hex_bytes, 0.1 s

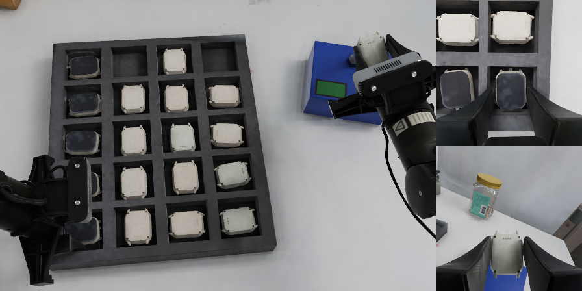R 238 555 400, -15 21 97, 91 -34 22, 37. L -167 682 180, 32 95 4, 12 0 -99, 41. Camera 724, 4 91 41, 100 -5 0

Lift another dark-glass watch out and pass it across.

803803800800800800BC17F97F87FA8058017E6978
